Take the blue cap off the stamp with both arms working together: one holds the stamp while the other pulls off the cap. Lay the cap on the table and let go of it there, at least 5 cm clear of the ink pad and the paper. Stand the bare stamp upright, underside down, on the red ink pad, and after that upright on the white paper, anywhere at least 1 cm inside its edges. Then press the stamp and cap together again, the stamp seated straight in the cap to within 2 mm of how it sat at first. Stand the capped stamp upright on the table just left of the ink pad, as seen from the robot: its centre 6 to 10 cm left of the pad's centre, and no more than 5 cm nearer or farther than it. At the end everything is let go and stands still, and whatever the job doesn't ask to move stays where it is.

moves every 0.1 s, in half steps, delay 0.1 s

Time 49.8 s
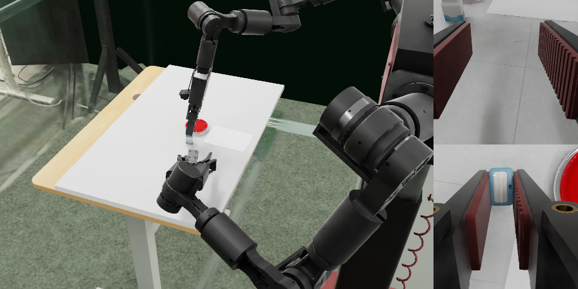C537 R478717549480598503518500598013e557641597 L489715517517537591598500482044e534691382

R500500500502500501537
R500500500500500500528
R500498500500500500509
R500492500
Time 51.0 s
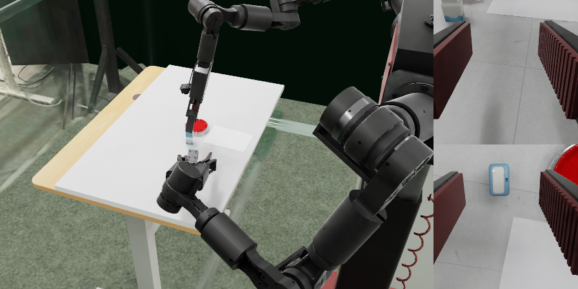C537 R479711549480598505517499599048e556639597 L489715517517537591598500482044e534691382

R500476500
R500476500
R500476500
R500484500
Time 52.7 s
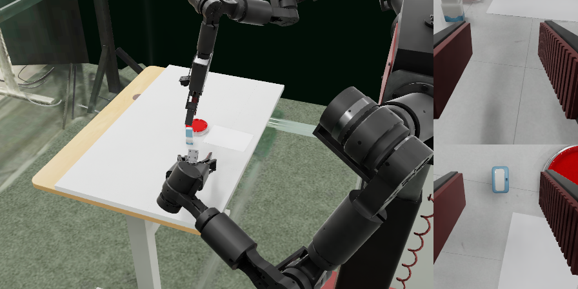C537 R479705549480598505517499599048e555636597 L489715517517537591598500482044e534691382

done
